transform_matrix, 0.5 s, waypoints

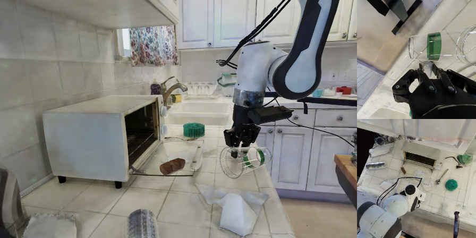R 449 -92 24, 11 -10 -99, 68 74 0, 38. Camera 420 588 301, 32 -92 -23, -95 -32 -3
matrix: -0.728 0.677 0.109 0.449 0.670 0.736 -0.097 -0.092 -0.146 0.002 -0.989 0.024; gripper: 0.038

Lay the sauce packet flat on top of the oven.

matrix: -0.723 0.677 0.140 0.446 0.666 0.736 -0.123 -0.090 -0.186 0.004 -0.983 0.065; gripper: 0.000
